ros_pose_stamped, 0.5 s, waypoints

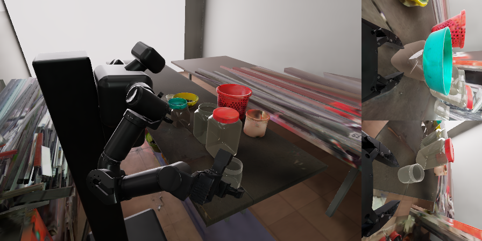R 265 -436 139, 75 31 -58, 38 -92 -1, 103. L 350 314 27, 65 -57 -50, -66 -75 0, 81. Camera -174 -873 762, 38 78 -50, 90 -43 1
right_pose: {position: {x: 0.2646, y: -0.4360, z: 0.1390}, orientation: {x: -0.874, y: -0.170, z: -0.446, w: 0.093}}
right_gripper: {position: 0.1030}
left_pose: {position: {x: 0.3504, y: 0.3144, z: 0.0266}, orientation: {x: 0.809, y: -0.305, z: 0.470, w: 0.177}}
left_gripper: {position: 0.0811}

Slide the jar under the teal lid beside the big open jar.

left_pose: {position: {x: 0.3676, y: 0.3008, z: 0.0255}, orientation: {x: 0.806, y: -0.313, z: 0.468, w: 0.183}}
left_gripper: {position: 0.0799}
